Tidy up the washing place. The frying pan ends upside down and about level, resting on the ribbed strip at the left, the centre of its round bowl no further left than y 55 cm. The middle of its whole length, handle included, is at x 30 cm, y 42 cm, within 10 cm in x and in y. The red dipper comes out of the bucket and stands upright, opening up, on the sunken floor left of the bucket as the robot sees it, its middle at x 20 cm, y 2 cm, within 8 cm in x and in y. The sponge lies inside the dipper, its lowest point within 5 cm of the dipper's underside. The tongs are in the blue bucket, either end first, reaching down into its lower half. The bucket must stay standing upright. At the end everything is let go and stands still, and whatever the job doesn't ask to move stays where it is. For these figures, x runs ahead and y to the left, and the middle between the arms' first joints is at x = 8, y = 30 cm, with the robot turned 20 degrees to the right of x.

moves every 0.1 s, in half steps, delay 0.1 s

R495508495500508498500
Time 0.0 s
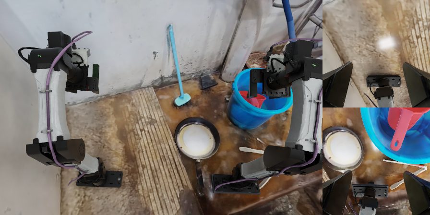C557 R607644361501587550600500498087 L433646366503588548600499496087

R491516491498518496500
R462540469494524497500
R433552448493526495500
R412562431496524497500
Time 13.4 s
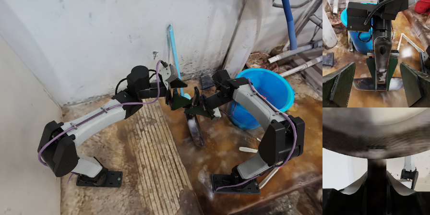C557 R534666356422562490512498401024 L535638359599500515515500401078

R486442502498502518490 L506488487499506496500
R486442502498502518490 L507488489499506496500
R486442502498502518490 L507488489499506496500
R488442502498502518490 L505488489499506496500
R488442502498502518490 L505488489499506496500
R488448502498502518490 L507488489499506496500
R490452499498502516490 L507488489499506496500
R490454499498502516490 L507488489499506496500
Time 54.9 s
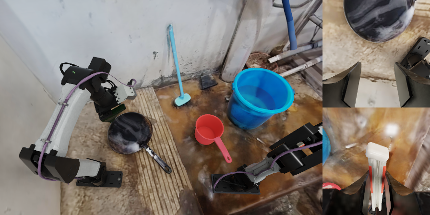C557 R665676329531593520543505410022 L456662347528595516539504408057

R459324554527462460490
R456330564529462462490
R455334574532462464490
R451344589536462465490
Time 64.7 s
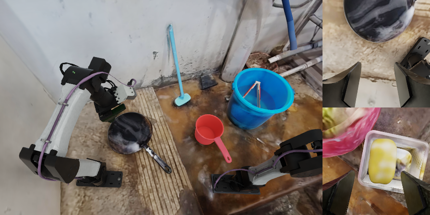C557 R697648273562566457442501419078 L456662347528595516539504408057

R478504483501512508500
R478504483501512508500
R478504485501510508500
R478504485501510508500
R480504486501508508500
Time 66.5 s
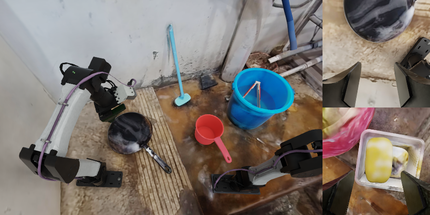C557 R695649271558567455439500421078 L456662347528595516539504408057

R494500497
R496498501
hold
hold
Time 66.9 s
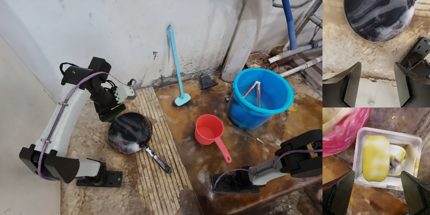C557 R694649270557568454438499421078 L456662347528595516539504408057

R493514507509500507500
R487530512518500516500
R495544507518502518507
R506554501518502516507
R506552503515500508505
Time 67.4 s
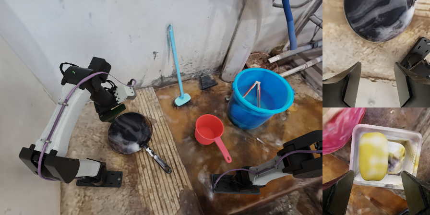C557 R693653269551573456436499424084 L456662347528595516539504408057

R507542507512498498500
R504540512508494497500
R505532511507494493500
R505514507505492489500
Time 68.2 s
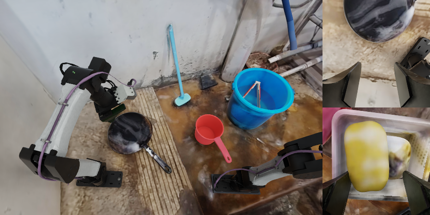C557 R692665268547578458434498425085 L456662347528595516539504408057

R501492508503492494500
R501490508501492494460
R501490508501492494460
R501490508501492494460
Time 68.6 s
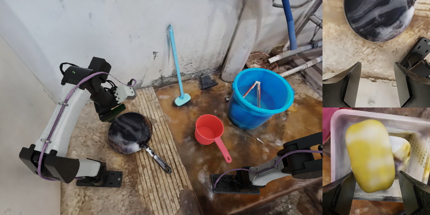C557 R692665268547578458434498425053 L456662347528595516539504408057

R501490508501492494460
R501490508501492494460
R503490508501492494460
R505490505501494494490
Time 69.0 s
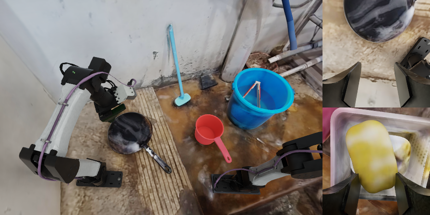C557 R691665269548578459436499423053 L456662347528595516539504408057

R506492503501496494490
R504496501
R504496501
R504494501
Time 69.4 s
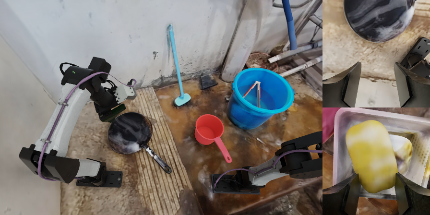C557 R691665269549577460437500423053 L456662347528595516539504408057

R504494499
R504494499
R504494499
R504494499
R504494499
R502494500
R502496500
hold
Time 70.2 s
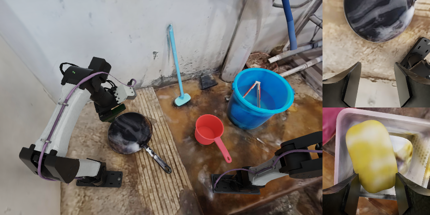C557 R692664269550577460437501422053 L456662347528595516539504408057

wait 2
R490500501501500508490
R482498502502500516490
R476472503502500518490
R472450504503500520490
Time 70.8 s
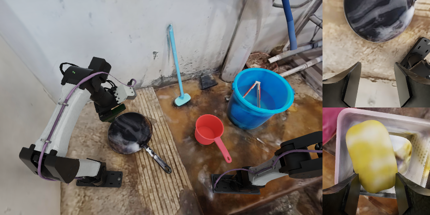C557 R691661269550577460437501422053 L456662347528595516539504408057

R480440515500490518490
R481444527501482520490
R447470555501462524490
R411492576500448528490
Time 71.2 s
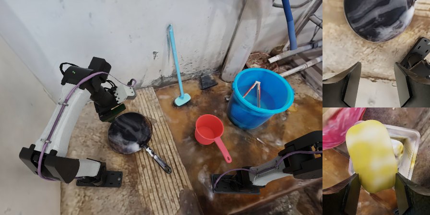C557 R691645270555574462441502419053 L456662347528595516539504408057

R370518605500432534490
R346516617500424532490
R340516617500422530490
R343520613500424530490
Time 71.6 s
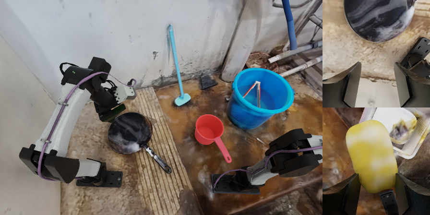C557 R671645287557580481473497404053 L456662347528595516539504408057

R349530608498426533490
R350536602494428535490
R349538596494430535490
R346538588492434535490
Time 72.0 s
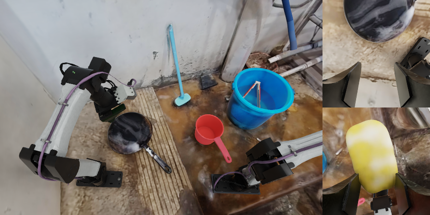C557 R650647305554584504514495401053 L456662347528595516539504408057

R346544576490438536490
R349546568486440534490
R347552564484442536490
R345554562485442538490
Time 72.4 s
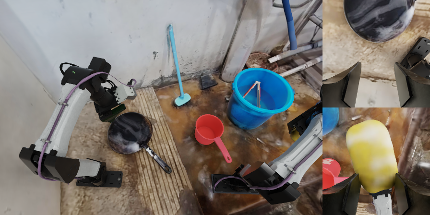C557 R628652322539589522555497416053 L456662347528595516539504408057

R343562567483442539490
R345568568481442537490
R349572568478444531490
R354576571479448527490
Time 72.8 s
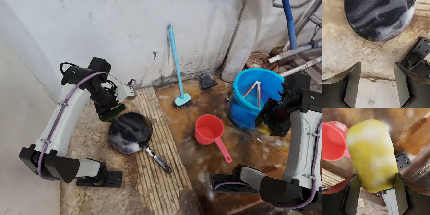C557 R604661333515595527584502446052 L456662347528595516539504408057

R362580572480454519490
R370586573477458511490
R390576573480468503490
R408568572483476494490
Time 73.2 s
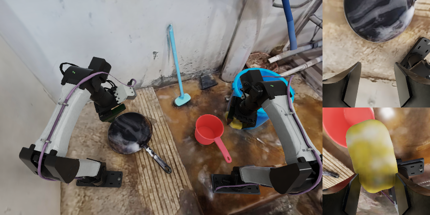C557 R583673345503598520596503473052 L456662347528595516539504408057

R429558556485484492490
R441548544487488492490
R460530531491494493490
R475520521493498493490
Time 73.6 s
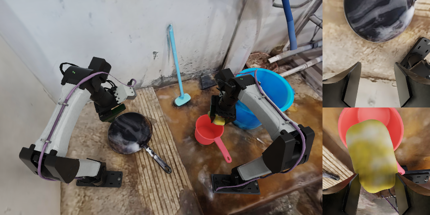C557 R573682353502599514599500484052 L456662347528595516539504408057

R487512510493502493490
R492506503493502493490
R496506501493504493490
R498506498493504493490
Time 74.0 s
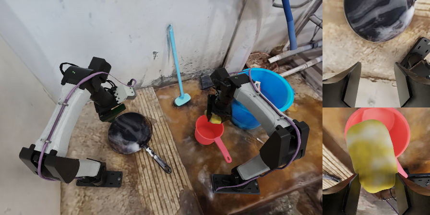C557 R571683354502599514599500485052 L456662347528595516539504408057

R498506498491504493490
R498506496491504493490
R498506496491504493490
R499506496491504493490
R499506496491504493490
R499506496491504493490
R498506496491504493490
R499506496491504493490
R499506494491502493490
R501506494493502493490
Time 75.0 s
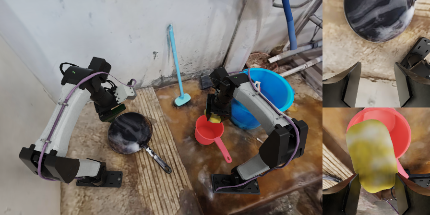C557 R571683355502599514599501484052 L456662347528595516539504408057

R501504494493502493490
R501506494493502493490
R501504494493502493490
R501504494493502493490
R501506494493502493490
R501506494493502493490
R501506494493502493490
R501504494493502495490
R501504494493502495490
R501504494493502495490
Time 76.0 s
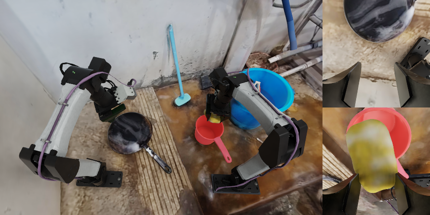C557 R570683355502599514599500484052 L456662347528595516539504408057

R503502494493502495490
R503502494493502495490
R503502492493502495490
R503502492493502495490
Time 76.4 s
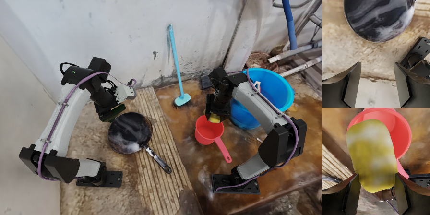C557 R570683355503599514599500484052 L456662347528595516539504408057

R503502492493502495490
R497520492490498501490
R493538493489496505490
R497572490485496506490
R502602486481498507490
R500610488482498504490
R499606494489498505490
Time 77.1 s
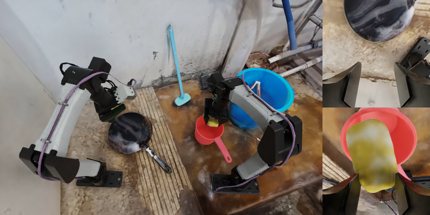C557 R571695353503600507599498483052 L456662347528595516539504408057

R498592496493498505490
R497586494495498505490
R499572490492498503490
R500562488492498503490
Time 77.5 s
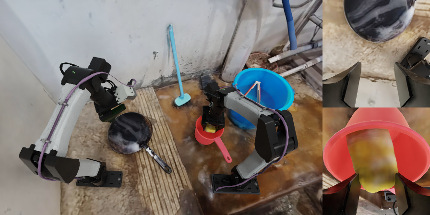C557 R571708353503600506599498484052 L456662347528595516539504408057

R502546486490498503490
R502536482490498503490
R502526482490498501490
R504520481490498501490
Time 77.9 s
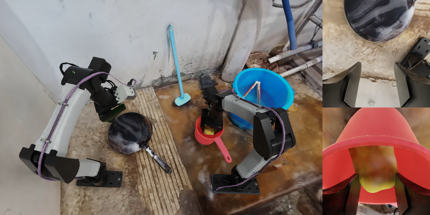C557 R571712353502600506599499483052 L456662347528595516539504408057

R504516481488498502518
R503516479488498502518
R503516479488498502515
R503514479488498502500
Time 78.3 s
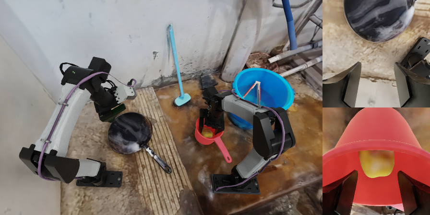C557 R571712353502600506599499483068 L456662347528595516539504408057

R505514479488498502500
R505514477488498502500
R503514477488498502500
R505514477488498502500
R505514477488498502500
R503514477488498502500
R505514477488498502500
R505514477488498502500
R505514477488498502500
R505514477488498502500
R505514477488498502500
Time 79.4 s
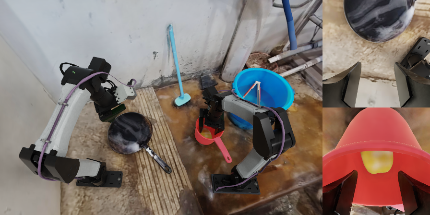C557 R571713353502600506599499484068 L456662347528595516539504408057

R503512479488498502500
R502508486492498501500
R501504490494498501500
R501502490
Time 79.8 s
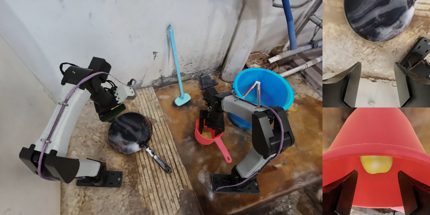C557 R571714352501600503599499484068 L456662347528595516539504408057

R503502492
R503502492
R503502492
R503502492
R503502492
R503502492
R503502492
R503500492
R501500494
R501500494
R501500494
R501500494
R501500494
R504490485494500497500
R507480475489500495500
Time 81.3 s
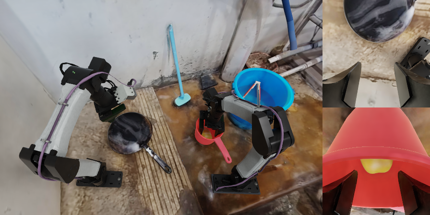C557 R571714351501600502599500485068 L456662347528595516539504408057

R509456475489500495500
R510432481491502495500
R507400495505502493500
R508378503517502492500
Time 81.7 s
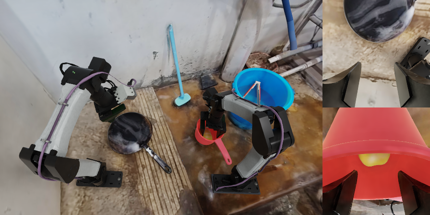C557 R572709349503600496599497485068 L456662347528595516539504408057

R510352503531502490500
R513338504543504488500
R506348503545502490500
R504362501543504492500
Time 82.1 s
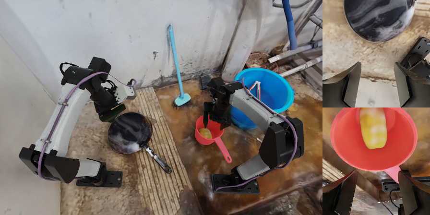C557 R571688351503599514599499486068 L456662347528595516539504408057

R504398503533504494500
R502424504526504495500
R504450503518506496500
R504462503516506496500
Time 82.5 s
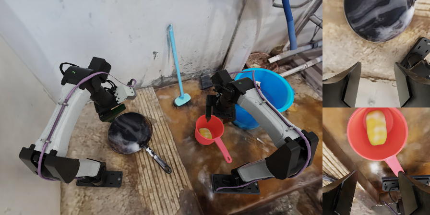C557 R571678351504597524599499487068 L456662347528595516539504408057

R505466505516506498500
R503466506516506498500
R501466506516504498500
R501466506516504498500
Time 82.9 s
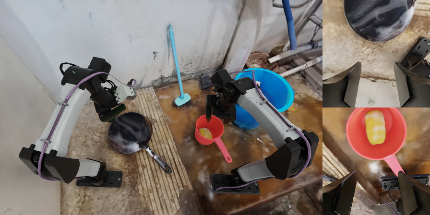C557 R571678351505597523599499486068 L456662347528595516539504408057

R501466508516504500500
R503466508516506500500
R503466508516506500500
R503466510516506500500
R503466510516506500500
R503466508516506500500
R503466508516506500500
R503466508516506500500
R503466510516506500500
R503466510516506500500
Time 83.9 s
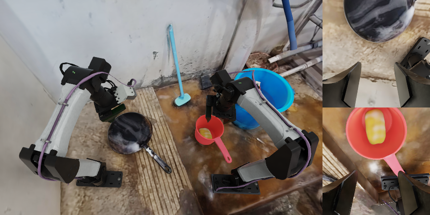C557 R571678351505597524599498486068 L456662347528595516539504408057

R501470508514504500500
R503476506512504498500
R501478504510504499500
R501478504510502499500
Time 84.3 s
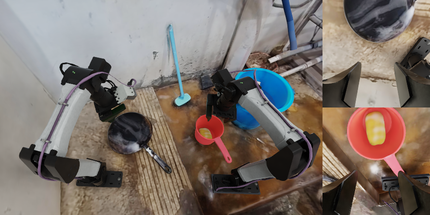C557 R571677351505597525599499485068 L456662347528595516539504408057

R501478504510502501500
R501480506510502501500
R501480506510502501500
R501480506510502501500
R501480506510502501500
R501480506510502501500
R501480506510502499500
R501486504508502499500
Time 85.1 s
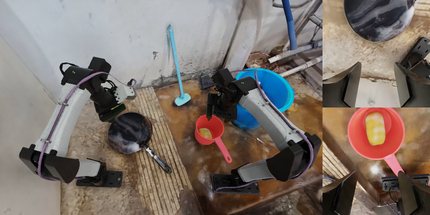C557 R571675352505596528599500485068 L456662347528595516539504408057

R500494502
hold
hold
hold
hold
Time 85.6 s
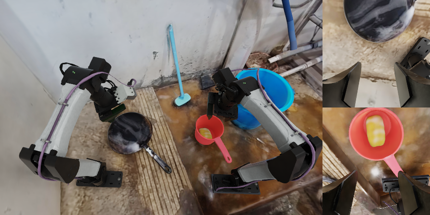C557 R572674352505595530599499484068 L456662347528595516539504408057

hold
hold
hold
hold
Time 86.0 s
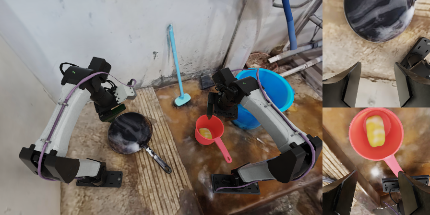C557 R571674352506595530599499484068 L456662347528595516539504408057

done
